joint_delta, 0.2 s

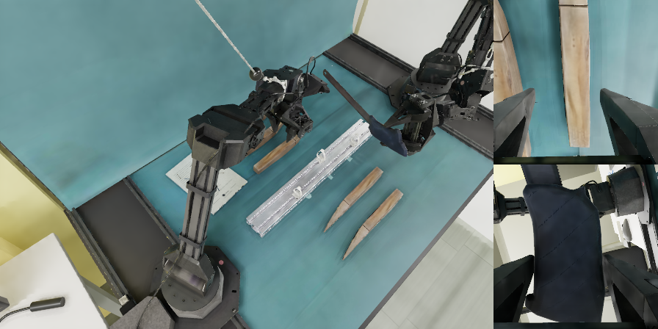R joints 36 -1 51 67 -69 69, -66 -73 207, 39 92 -5, -26 6 -96, 47. L joints 21 26 -7 -1 71 21, 164 29 83, -1 0 -100, -100 0 1, 46. Camera -211 496 792, 42 -37 -83, -66 -75 0

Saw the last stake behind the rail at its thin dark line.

R500500500500500500456 L486511474509522482501
